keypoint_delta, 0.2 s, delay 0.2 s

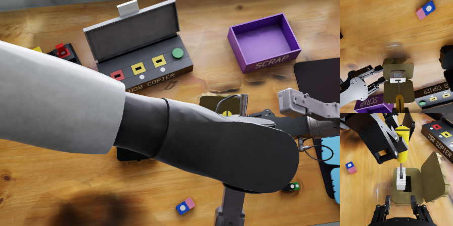R 159 754 239, -84 54 2, 3 1 100, 39. L 105 651 235, 3 88 47, -100 0 7, 16. Camera 812, 0 93 36, 100 0 0

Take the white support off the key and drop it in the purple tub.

R495481498499500508500499499 L499499499517500500485500502
